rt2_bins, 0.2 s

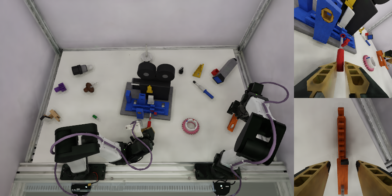R 258 -440 51, 20 -15 -97, -55 -84 1, 56. L 189 6 45, 82 -38 -43, -8 -82 56, 16. Camera -159 -4 966, 49 2 -87, 0 -100 -2

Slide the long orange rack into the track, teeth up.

0 127 128 128 128 128 128 103 128 128 128 128 128 128 255
